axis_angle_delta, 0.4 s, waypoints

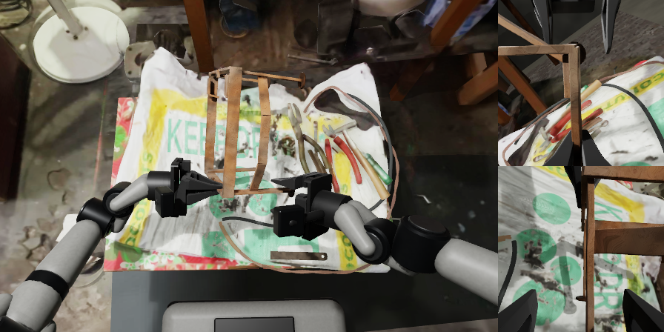R 366 -42 215, 39 72 -57, 84 -2 55, 53. L 391 62 189, -4 -100 -5, -82 7 -57, 4. Camera 183 13 833, 37 -1 -93, -2 -100 0

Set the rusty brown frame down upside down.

right position: 1.0 1.4 -0.2; rotation: 0.91 -0.06 -0.42 0.5; gripper: 5.3
left position: 0.0 0.0 0.0; rotation: 0.83 -0.53 0.18 0.1; gripper: 0.0
